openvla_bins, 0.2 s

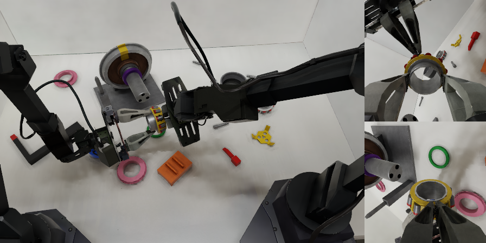R -39 -10 661, -38 11 92, 31 95 2, 0. L -89 4 693, 92 -32 22, 19 87 45, 50. Camera 715, -1 -56 -83

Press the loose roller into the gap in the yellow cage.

129 128 128 128 128 128 0 129 129 128 128 129 129 25
